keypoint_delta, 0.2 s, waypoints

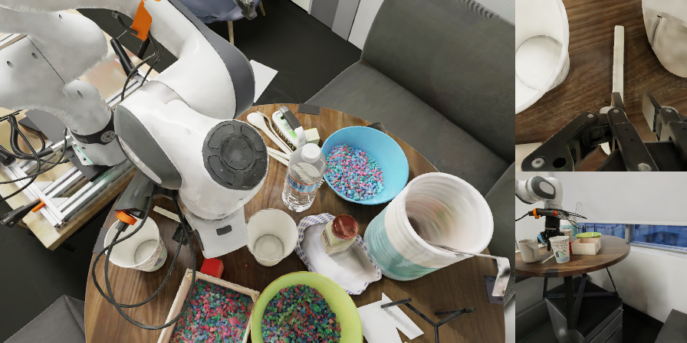R -121 608 216, -31 94 16, 37 -3 93, 26. Camera 651, 1 89 45, 100 -1 0

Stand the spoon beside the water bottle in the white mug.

R501500491490497496496499504
